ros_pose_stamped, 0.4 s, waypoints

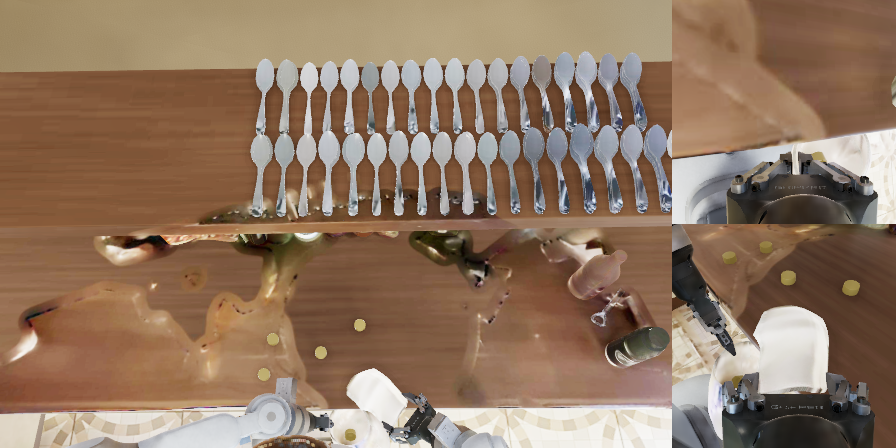R 194 -175 25, 45 50 -74, 74 -68 -1, 75. L 174 -30 -75, 3 -43 -90, -9 -90 42, 8. Camera 40 -43 1380, 43 -2 -91, -5 -100 0
right_pose: {position: {x: 0.1938, y: -0.1752, z: 0.0251}, orientation: {x: -0.855, y: -0.373, z: -0.328, w: 0.151}}
right_gripper: {position: 0.0750}
left_pose: {position: {x: 0.1743, y: -0.0296, z: -0.0750}, orientation: {x: 0.975, y: -0.039, z: 0.026, w: 0.218}}
left_gripper: {position: 0.0083}

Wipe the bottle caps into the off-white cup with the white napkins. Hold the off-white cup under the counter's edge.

right_pose: {position: {x: 0.2442, y: -0.1762, z: 0.0375}, orientation: {x: -0.833, y: -0.414, z: -0.329, w: 0.165}}
right_gripper: {position: 0.0341}
left_pose: {position: {x: 0.1747, y: -0.0299, z: -0.0749}, orientation: {x: 0.975, y: -0.038, z: 0.027, w: 0.219}}
left_gripper: {position: 0.0000}
